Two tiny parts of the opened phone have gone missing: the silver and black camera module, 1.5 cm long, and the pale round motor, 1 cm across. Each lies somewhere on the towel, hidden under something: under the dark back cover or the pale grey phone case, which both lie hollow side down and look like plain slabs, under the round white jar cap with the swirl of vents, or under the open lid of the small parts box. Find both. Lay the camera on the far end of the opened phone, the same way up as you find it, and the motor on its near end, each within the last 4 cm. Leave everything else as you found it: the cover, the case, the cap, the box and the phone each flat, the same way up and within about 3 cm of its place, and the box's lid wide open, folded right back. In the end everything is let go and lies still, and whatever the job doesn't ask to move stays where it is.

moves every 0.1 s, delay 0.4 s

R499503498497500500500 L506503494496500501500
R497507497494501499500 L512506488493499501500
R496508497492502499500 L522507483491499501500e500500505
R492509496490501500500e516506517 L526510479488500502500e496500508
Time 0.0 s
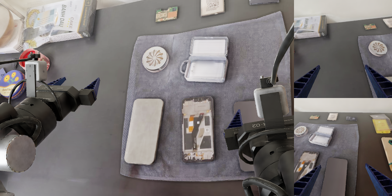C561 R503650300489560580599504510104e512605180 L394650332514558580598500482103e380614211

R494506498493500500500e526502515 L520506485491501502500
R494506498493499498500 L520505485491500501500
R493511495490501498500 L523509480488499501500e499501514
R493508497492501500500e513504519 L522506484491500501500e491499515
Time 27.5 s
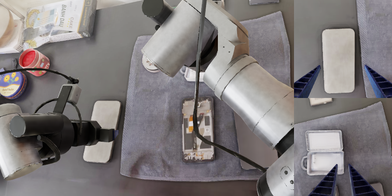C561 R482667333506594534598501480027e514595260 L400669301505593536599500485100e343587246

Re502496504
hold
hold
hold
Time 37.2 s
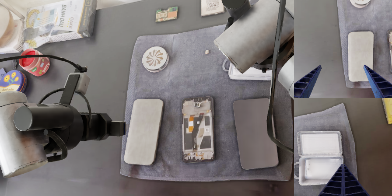C561 R509673333507594534598500481005e532592255 L414656301505593536599500486097e351590253

R494477503
R482481510502493501500
R472490515504486501500
R466497514503485501500
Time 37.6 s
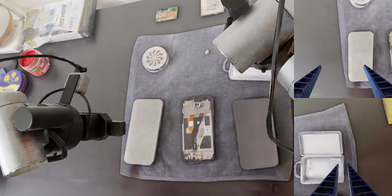C561 R509672332507594534598500482022e532592255 L414656301505593536599500486097e351590253

R466500512502487500500
R472500511502489500500
R472501512502487500500
R470502513502486500500
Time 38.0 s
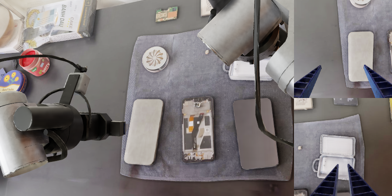C561 R500666336502593537600500495022e530591258 L414656301505593536599500486097e351590253

R478501509502490500500
R483504507501495500500
R482507507500496500500
R481506507501497500500
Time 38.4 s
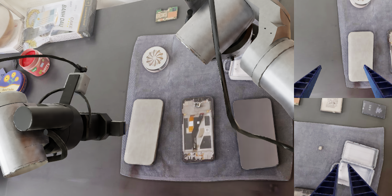C561 R487666341494592540599500515022e524590262 L414656301505593536599500486097e351590253

R487505506501498500500
R490505504
R495503503
R496503502500499500500
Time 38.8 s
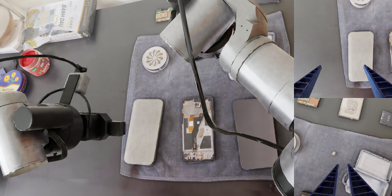C561 R478667345490591541597500524022e518589265 L414656301505593536599500486097e351590253

R496503502
R494503502500499500500
R495503502
R495504502500499500500
